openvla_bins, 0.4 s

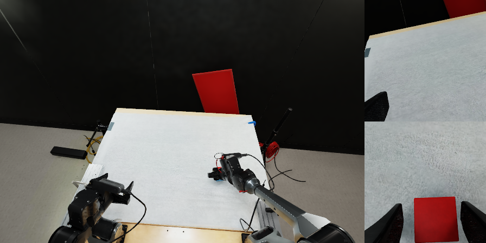R 183 233 869, -9 12 99, 99 -9 10, 56. L -238 222 687, 24 -37 90, 96 24 -15, 100. Camera 880, 3 -65 -76

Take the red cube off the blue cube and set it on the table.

128 123 123 129 128 127 65 128 128 128 128 128 128 255
